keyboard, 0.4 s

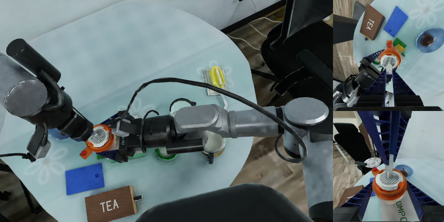R -200 688 194, -96 28 -2, -2 0 100, 86. L -209 619 195, 17 98 -4, -75 15 64, 18. Camera 867, 0 92 38, 100 0 0

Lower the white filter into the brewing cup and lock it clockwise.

R> x14 L> d2 f10 i1 j3 x14
